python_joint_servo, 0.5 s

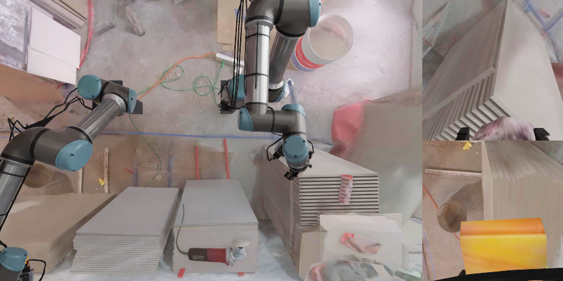R joints 71 -53 42 -88 -117 67, 739 -590 170, 0 -48 -88, 100 3 -1, 62. L joints 87 -119 115 -105 -67 -48, 368 570 162, 31 38 -87, -76 65 1, 59. Camera 245 186 1183, 0 2 -100, 1 100 2
right.servo_j([1.242, -0.929, 0.726, -1.539, -2.038, 1.171])
right.gripper.move(0.062)
left.servo_j([1.519, -2.080, 2.015, -1.827, -1.165, -0.845])
left.gripper.move(0.059)

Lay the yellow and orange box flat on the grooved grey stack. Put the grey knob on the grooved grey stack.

right.servo_j([1.261, -0.994, 0.965, -1.816, -1.836, 0.733])
left.servo_j([1.519, -2.081, 2.016, -1.825, -1.165, -0.845])
left.gripper.move(0.019)
